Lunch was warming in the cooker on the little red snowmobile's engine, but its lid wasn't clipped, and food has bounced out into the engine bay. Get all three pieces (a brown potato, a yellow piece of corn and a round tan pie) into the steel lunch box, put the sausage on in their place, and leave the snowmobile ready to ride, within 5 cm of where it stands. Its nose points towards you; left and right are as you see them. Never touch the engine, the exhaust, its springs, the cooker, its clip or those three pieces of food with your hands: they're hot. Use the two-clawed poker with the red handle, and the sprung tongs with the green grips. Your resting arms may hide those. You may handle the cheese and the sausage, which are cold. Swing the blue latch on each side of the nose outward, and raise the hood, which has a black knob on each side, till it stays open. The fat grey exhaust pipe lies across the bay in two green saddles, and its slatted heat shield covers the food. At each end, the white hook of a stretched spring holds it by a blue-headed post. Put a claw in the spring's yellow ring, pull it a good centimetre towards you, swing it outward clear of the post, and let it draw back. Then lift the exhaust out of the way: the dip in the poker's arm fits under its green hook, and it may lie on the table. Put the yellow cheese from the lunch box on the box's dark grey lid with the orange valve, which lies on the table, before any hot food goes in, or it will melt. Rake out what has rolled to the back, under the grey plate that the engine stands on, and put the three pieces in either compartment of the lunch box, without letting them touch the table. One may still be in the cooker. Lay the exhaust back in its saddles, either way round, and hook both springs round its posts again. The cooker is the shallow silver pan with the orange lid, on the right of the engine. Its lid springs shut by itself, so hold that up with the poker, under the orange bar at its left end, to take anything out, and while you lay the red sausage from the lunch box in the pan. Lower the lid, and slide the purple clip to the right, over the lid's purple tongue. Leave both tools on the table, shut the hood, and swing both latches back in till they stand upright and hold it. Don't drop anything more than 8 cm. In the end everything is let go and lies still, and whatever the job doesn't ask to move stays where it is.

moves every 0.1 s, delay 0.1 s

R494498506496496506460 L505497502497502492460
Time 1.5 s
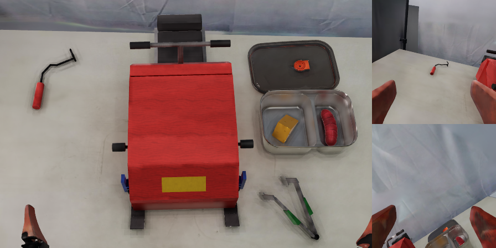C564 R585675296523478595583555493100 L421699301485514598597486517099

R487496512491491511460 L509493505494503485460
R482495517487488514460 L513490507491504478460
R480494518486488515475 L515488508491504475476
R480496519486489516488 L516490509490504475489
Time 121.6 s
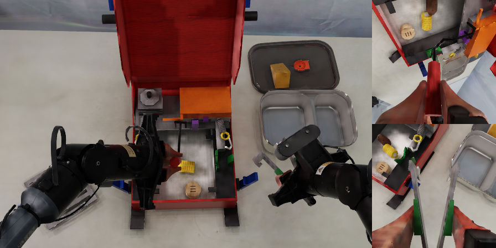C564 R549712324476588541585499552044 L497703328560573532504458590018

L504502505
L503499504
L503498504
L507498503
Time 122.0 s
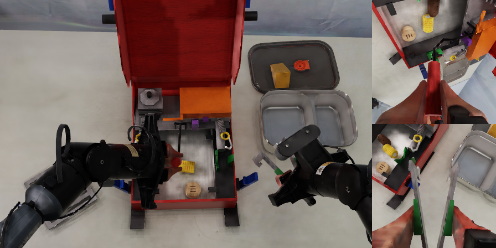C564 R549712324476588541585499552044 L497704328559575531504459591018

L512498503
L515497504
L516497505
L516497506
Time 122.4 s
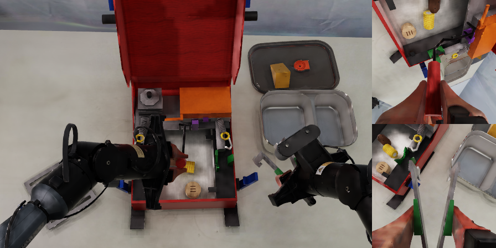C564 R549712324476588541585499552044 L500704328559575530505459591018

L516497506
L516496506
L517496506
L512496506503500499490
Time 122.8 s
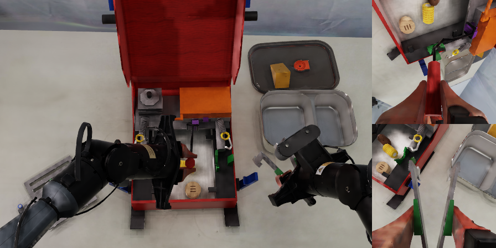C564 R549712324476588541585499552044 L504704328558575530505460591018

L508496506503500499490
L505496505503500499490
L504496505503500499490
L494493502
L486491499502500499490
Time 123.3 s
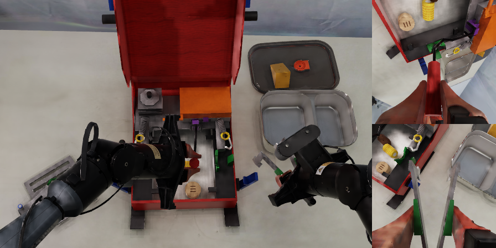C564 R549712324476588541585499552044 L506705328558576530505460591018

L486491497
L488484497
L491479496502499500490
L491477494
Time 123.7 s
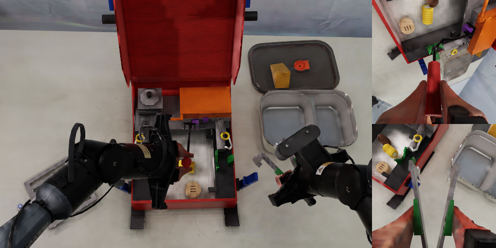C564 R549712324476588541585499552044 L502702327559575530505459591018

L491476494
L494483497
L497488499
L501494501
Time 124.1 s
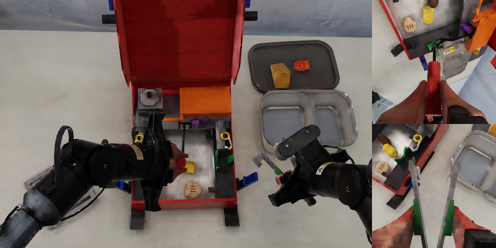C564 R549712324476588541585499552044 L499698325558575531505459591018

L503496501502501499490
L503495501
L503495501
L502495501
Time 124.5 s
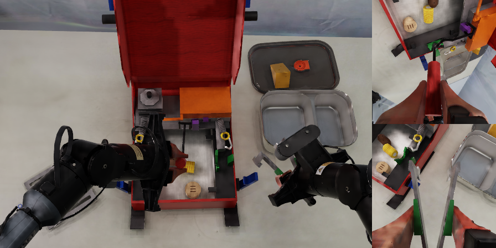C564 R549712324476588541585499552044 L499698325559575531505459591018

L502495501
L502495501
L502496501
L502496501
L502496501
L502495502
L502495502
L502496501
L502496501
L502496502
L499503504501499499490
L497511506500499500490
L496515508
L496516510
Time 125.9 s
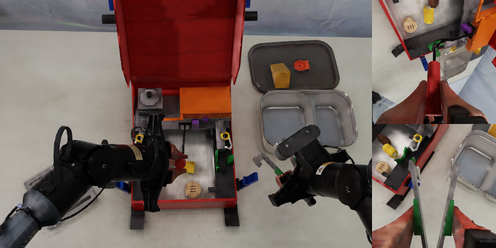C564 R549712324476588541585499552044 L499699326559575530505459591018

L496516510
L496515510
L497510508
L499506506
